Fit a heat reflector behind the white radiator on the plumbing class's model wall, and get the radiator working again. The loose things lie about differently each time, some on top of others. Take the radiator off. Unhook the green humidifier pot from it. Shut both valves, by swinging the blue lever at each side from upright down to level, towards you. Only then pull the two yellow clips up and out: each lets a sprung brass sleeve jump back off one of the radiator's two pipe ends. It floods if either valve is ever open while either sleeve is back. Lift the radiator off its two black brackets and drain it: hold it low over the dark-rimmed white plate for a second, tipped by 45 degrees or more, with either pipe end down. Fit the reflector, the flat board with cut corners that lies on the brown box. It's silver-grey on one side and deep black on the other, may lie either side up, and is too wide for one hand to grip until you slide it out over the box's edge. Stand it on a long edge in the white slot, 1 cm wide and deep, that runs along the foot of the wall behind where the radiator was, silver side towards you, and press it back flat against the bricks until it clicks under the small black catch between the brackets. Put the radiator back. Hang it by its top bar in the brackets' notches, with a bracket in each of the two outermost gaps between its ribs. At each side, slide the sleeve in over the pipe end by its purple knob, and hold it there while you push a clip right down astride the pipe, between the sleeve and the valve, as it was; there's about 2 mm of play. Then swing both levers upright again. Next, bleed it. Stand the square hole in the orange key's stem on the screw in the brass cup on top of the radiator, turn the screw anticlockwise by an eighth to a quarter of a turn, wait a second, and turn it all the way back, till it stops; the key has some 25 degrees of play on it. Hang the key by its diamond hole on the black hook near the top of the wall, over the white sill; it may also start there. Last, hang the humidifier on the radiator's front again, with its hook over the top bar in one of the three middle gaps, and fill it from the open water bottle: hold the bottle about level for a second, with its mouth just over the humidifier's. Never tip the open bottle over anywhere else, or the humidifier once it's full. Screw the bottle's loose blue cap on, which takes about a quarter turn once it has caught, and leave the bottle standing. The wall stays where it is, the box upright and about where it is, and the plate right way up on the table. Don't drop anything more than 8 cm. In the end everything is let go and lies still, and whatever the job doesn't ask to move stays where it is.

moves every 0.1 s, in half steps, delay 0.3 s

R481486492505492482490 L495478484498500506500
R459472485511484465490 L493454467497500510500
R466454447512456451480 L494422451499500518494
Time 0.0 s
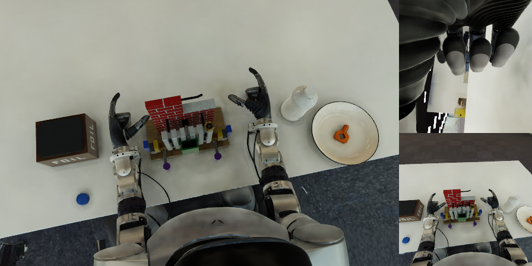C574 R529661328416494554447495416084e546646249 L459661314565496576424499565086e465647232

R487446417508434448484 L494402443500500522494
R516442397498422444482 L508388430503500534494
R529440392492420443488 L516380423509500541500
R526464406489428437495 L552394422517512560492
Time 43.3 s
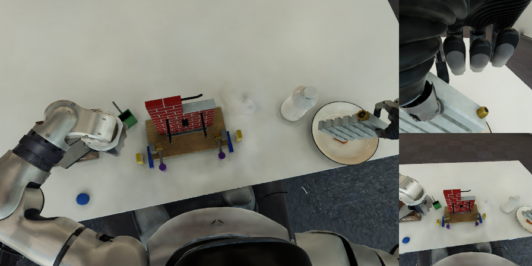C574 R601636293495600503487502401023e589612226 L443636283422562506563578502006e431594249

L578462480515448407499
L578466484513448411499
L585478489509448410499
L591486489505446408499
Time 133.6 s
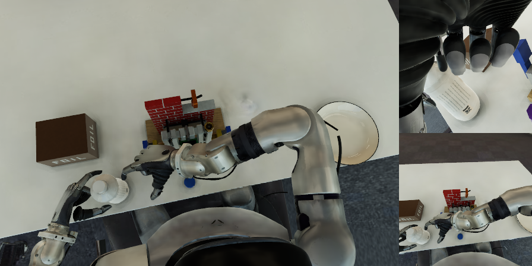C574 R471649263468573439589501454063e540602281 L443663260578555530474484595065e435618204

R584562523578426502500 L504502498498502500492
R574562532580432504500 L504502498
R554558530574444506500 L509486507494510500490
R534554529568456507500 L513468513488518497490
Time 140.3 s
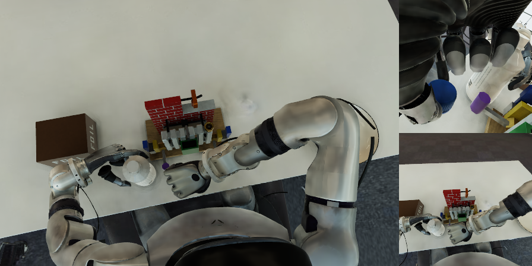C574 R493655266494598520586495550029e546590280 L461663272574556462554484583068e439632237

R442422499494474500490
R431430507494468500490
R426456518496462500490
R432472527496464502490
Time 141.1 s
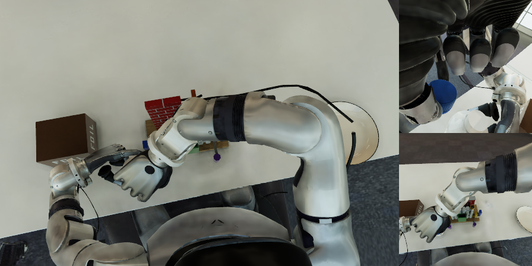C574 R474632265490598515565495576029e529577274 L461663272574556462554484582068e439632237

R476506526500490502490
R484504525502494502490
R490504523502498502490
R490508521502496500490
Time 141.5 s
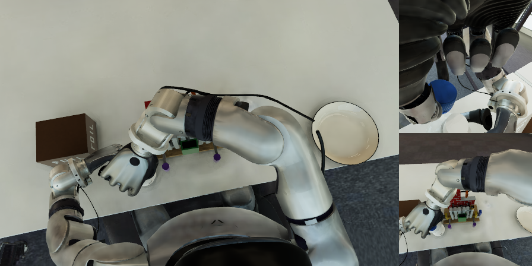C574 R468633268488599512554496584029e520582271 L461663272574556462554484582068e439632237

R488510519500496500490
R490510523502496500490
R492508525502498500490
R496506520
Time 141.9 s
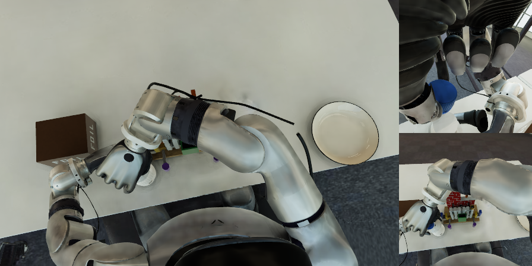C574 R466634269487598511550497587029e515585269 L461663272574556462554484582068e439632237

R500502520
R503500516
R503500514
R503502512
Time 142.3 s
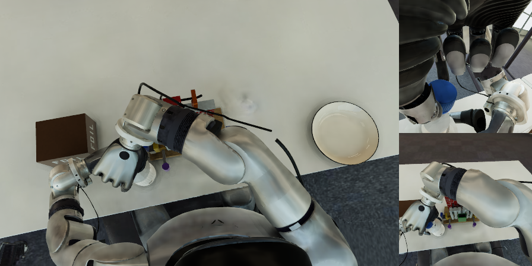C574 R464635270486599510546497589029e510588267 L461663272574556462554484582069e439632237

R503502510
R501502510
R502500506
R500500506
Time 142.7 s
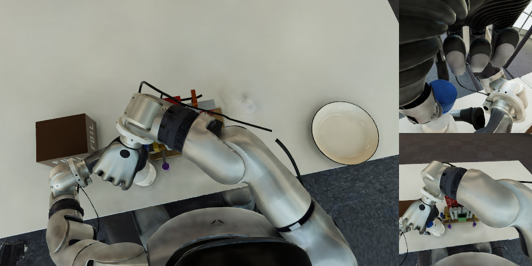C574 R464635271487599511547497588029e511588267 L461663272574556462554484582069e439632237

hold
hold
hold
hold
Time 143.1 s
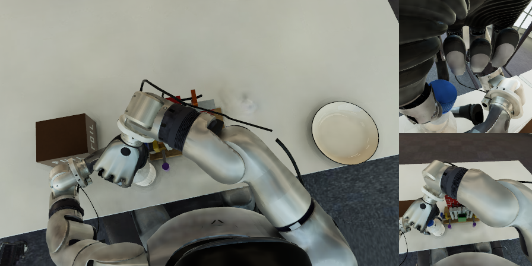C574 R464635272486598511548497588029e511589267 L461663272574556462554484582069e439632237

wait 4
R500512502 L504500500498500498500
R500522504 L506500500496502496500
R500518504 L506500500
R500506504
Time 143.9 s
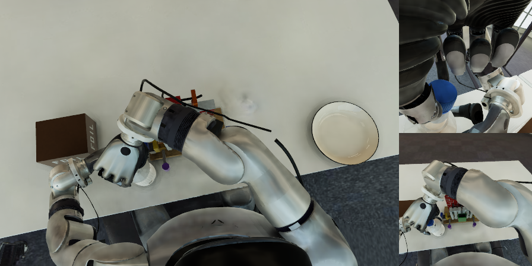C574 R464635272487598511548496588029e510589267 L461663272574556462554484583069e439632237

R500508502
R500516502
R500522504 L500498502500498500474
R500524502 L500498502500498500474
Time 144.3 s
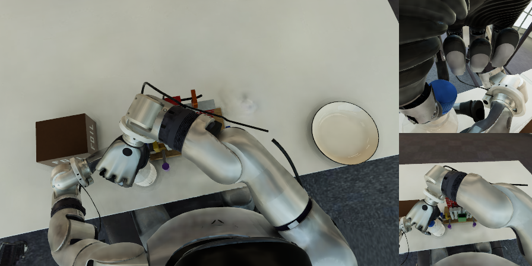C574 R464638272487599511548497588029e510591267 L461663272574555461555485582069e439633237

R498514502 L500500502500500500489
R500512498 L500500500500502500491
R502512496 L500500498500480500491
R502512496 L500500496500460498491
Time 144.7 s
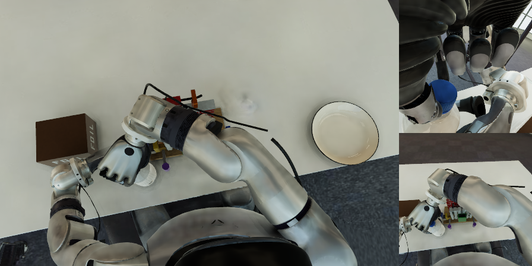C574 R464640273485598510549498587029e510592268 L461663272574554461554485583058e439632236

R504512494 L502498496502442502490
R504512496 L504498498502432504490
R504512496 L506498500504424506490e524490372
R504510498 L506498500503424508490e545496383
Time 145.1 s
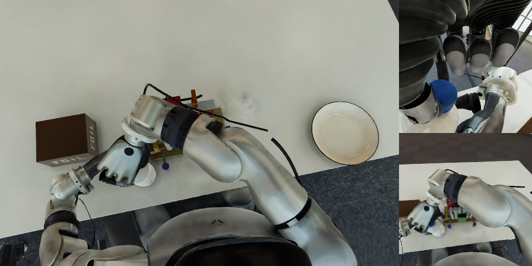C574 R463640273484598510548499588029e511592268 L461663271583552479533485593057e438631224

R504510498 L504496502503422508490
R502510496 L504498500499424508490
R502510496 L506498498499424508490
R502510494 L506498498499424508490
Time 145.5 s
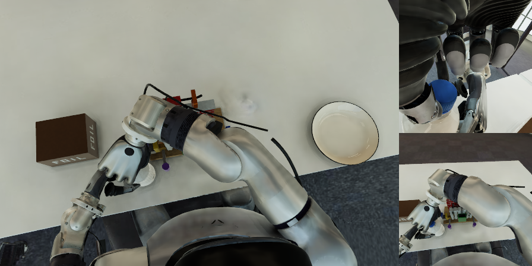C574 R464640273485598510548498588029e511592268 L461663271584552517489484598057e442629205

R502508494 L506500496498432506490
R501506492 L506500496498442506490
R501506492 L506500494498456506490
R501504492 L506500494496468506490
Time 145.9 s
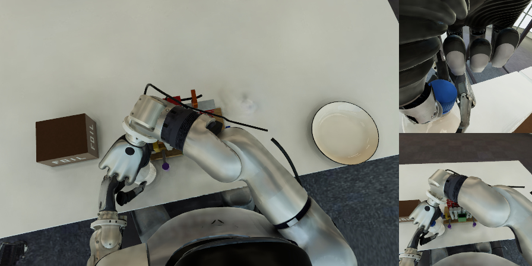C574 R464641274486598512549496587029e511593268 L462663271565553554444485582057e456630192

R500502494498516500490 L506500496496484504514
R500502494498534500490 L506500496498494502510
R499502488498548500490 L502500494500520502510
R499502488500554498490 L496500494500542502509
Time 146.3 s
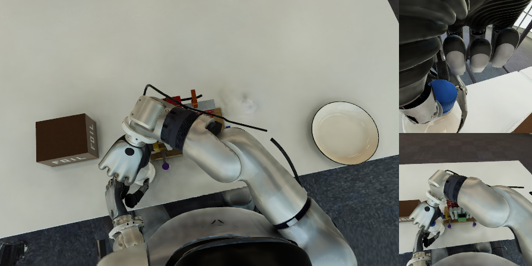C574 R464642274485598513550496587029e512592268 L462663271547554569425484564057e467631190

R497502486498564498490 L494498496500568498505
R497502488498572498490 L492498499498580498500
R497500490498578498490 L490498501498584498500
R497502490498580496490 L492498501498584496500
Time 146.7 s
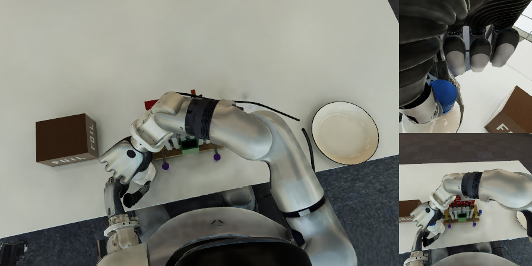C574 R464642274488598516573497568029e521590275 L462664271557556560437483575066e461631191

R499502492498580498490 L496498498498574494500
R500500494498582498490 L498500494498564496500
R500500494496574498490 L504500494498548496496
R500500496496568500490 L507500492498538496500
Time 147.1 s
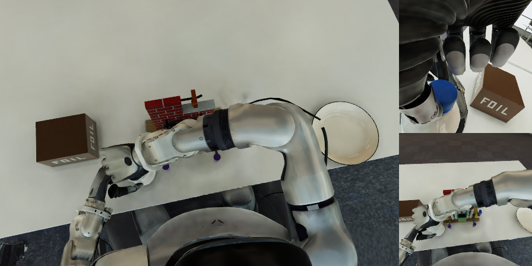C574 R463642273497598520596497527029e527590278 L461664272579557523483484597066e443629202

R502500498496552500490 L507500492498522496479
R502500498498540500490 L507500492500510498480
R502500496498522498490 L506500494500504498490
R502500498498510500490 L504500494500504498491
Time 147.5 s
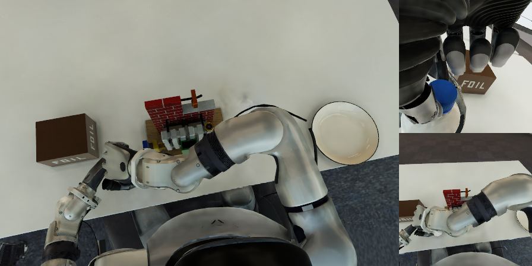C574 R463642273506598519599497484029e524592277 L460664272583556499511485598062e437629213

R502500494 L507500492500480498491
R502500494 L507500492500456498490
R502500496 L507498492502430502490
L506496494500418506490
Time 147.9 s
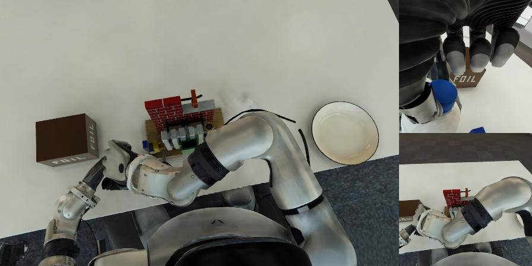C574 R463642273508598518596497471029e521593275 L461664272584554501509485598057e439629211

L506496494499412508490
R500500500500500500490 L500500500500500500490
R500500500500500500490 L500500500500500500490
L498502494
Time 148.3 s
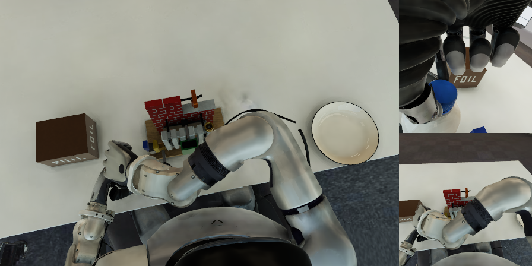C574 R463642272508598518596497472029e521593275 L461664271576553537466485593056e446629199

R498498496500498500504 L501500490498482500490
L502502494
L502502494
L502502494
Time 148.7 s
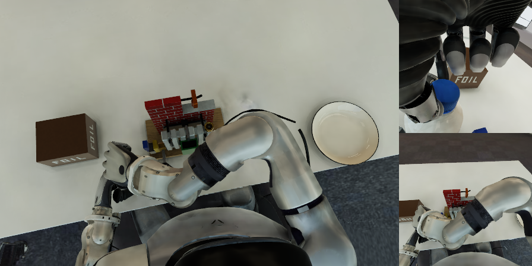C574 R463642272508598519596497473028e521593275 L462664271574552542459485590056e449629196

L502502494
L502502494
L502502494
L502502496
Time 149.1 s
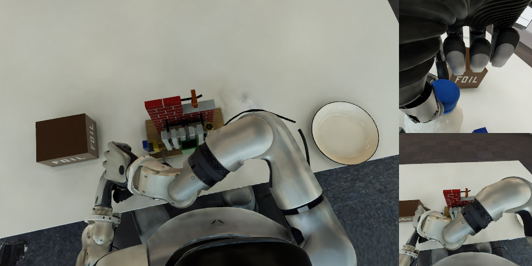C574 R463642272508598519596497473028e521593275 L462664271574553543459485590056e449629196

hold
hold
L502500496500486500490
L502500496500472500490
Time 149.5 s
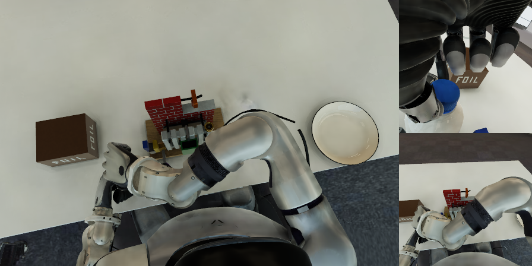C574 R463642271508598519596497473028e520593275 L462664271573553543459484590056e451629195

L504500496500460500490
R504500506 L504500498500456498490
R505498510500506500500 L506502498500454498490
R505498512500508500500 L508502501500456498490
R505498514500510500500 L508502501500464500490
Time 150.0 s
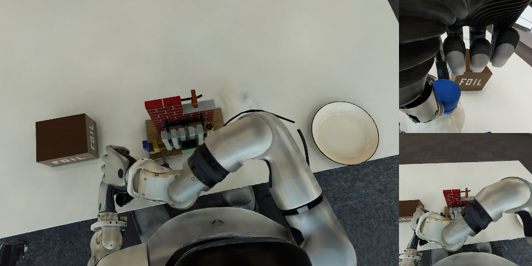C574 R462642270507598519597498477028e520593275 L461663270564554555444484581056e456630192

R507498517500510498500 L508502499500472500490
R505496518500510500500 L508502499498486500490
R505496518500510500500 L508502499
R505496518500510500500 L508502499
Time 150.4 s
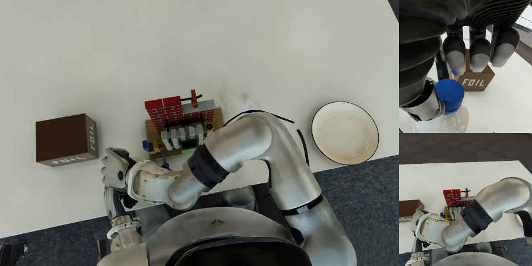C574 R462642269507598518597497478026e520593275 L462663270548553570425483564055e466631190

R505496518500510500500 L508502499
R505496518502510500500 L508502499
R505496518502510500500 L508502499
R505496518500510500500 L508502499
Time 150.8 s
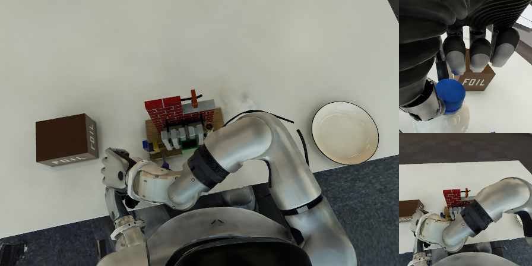C574 R463642269507598518597497478025e520593275 L462663270544554572423483561055e468631189

R505496518500510500500 L508502499
R505496518502510500500 L508502499
R505496518502510500500 L508502499
R505496518500510500500 L508502499
R505496518500510500500 L508502499
R505496518502510500500 L508502499
R503496514500508500514 L508502499
R503498508500506500513 L508502499
R502498504500502500520 L508502499
R494490494500496504518
R494462496498496506509
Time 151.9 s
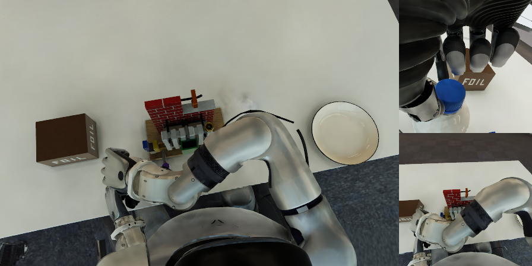C574 R464643270510598517597494475029e520593275 L463664270545554571423483562055e468631189

R496432502498500506500
R525406518483510513500 L500502502500498498514
R554400530469516518500 L500502502500500498511
R586412533462518521500 L500502500500500500522
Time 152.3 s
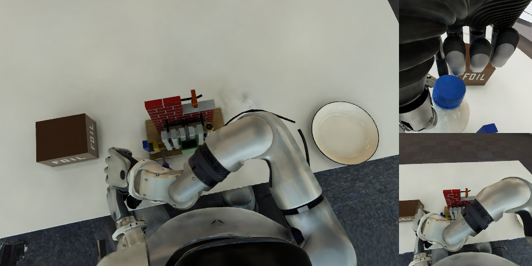C574 R464642269511598516597494477045e523592276 L463664270545554571423483561055e468631189

R599428522464512519500 L500500500500500500520
R609444521468510520500 L491480487502500500509
R611454519472508518500 L482462472
R615464517477508516500 L471442464
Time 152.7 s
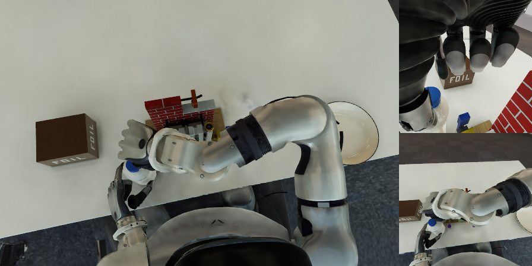C574 R476628277504600497594495465045e540589279 L463664270545554571423484561072e469631189

R615468515479506516500 L467432461
R613478513479504514500 L448432472502512502500
R609484513481504515500 L431434484502524504500
R595490514485504513500 L420444498502526504500
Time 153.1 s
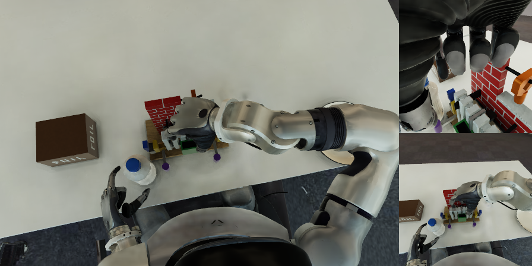C574 R499623282494597477589495455045e566592274 L460659264546555570423485562076e467625185

R583494511489504511500 L418456501502522504500
R561494509493502509500 L428468502500514504500
R548494508495504508500 L440472503502510504500
R526492506 L462480501
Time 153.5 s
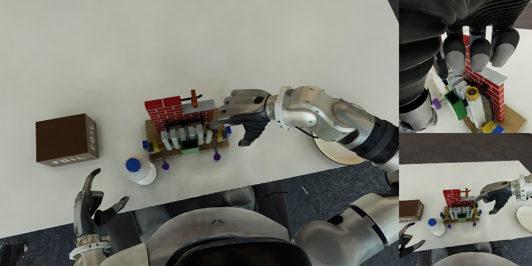C574 R519624285486592463587493451045e581594261 L450649261555556562433485573076e458616182

R512492505 L476488500
R502490504 L486492499
R502490504 L488494499
R502490504 L488494501
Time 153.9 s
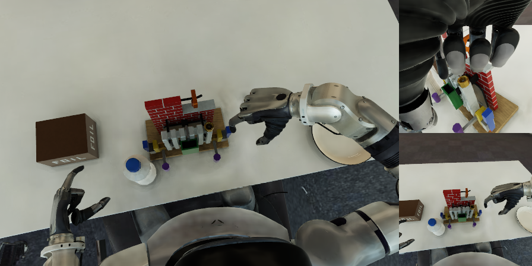C574 R526625285482589459587494450045e584594256 L443646262559556558438485577076e452614184

R502490504 L488494501
R500492504 L490496501
R500492502 L494498500
R500494502
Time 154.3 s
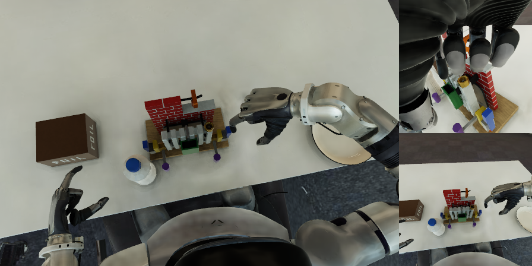C574 R527625285482589459586494450045e584594256 L442645262559556559438485577076e452614184

hold
hold
hold
hold
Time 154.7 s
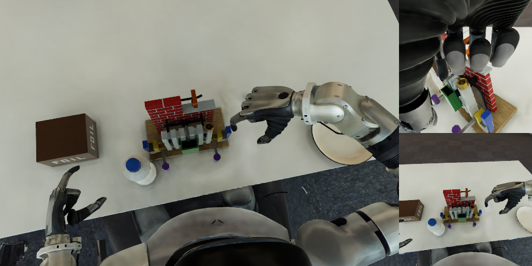C574 R527624286481590460586495449045e584594256 L441645262558556559438484576076e452614184

hold
hold
hold
hold
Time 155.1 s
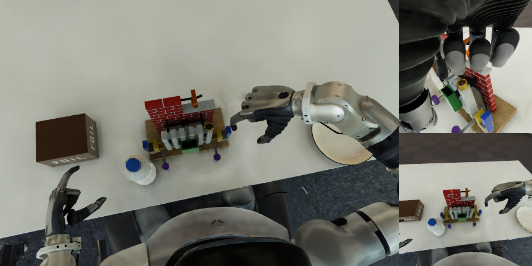C574 R527624286481590460586495449045e584594256 L441645261558556559438484576076e452614184

hold
hold
hold
hold
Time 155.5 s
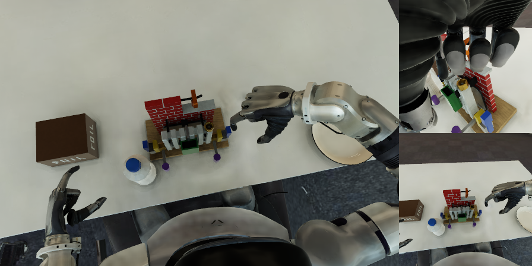C574 R527624286481590460586495449045e584594256 L441645261558556559438484576076e452614184

hold
hold
hold
hold
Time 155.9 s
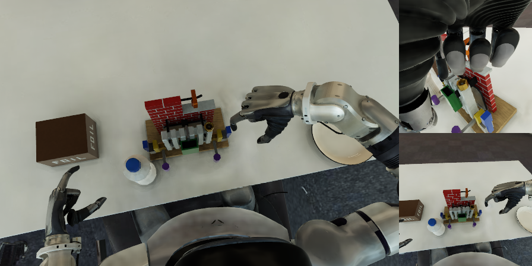C574 R527624286481590460586495449045e584594256 L441645261558556559438484576076e452614184

done
